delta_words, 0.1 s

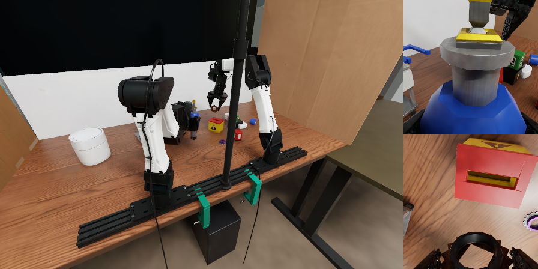R 77 362 922, -18 98 -3, 88 14 -45, 49. L -40 344 741, 39 10 92, 92 -1 -39, 54. Camera 528, 0 51 86, 100 0 0

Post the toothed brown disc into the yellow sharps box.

R right 13 down 26 away 17 tipnear 3 cw 8 tipright 8 close 12 L right 0 tipaway 0 close 13
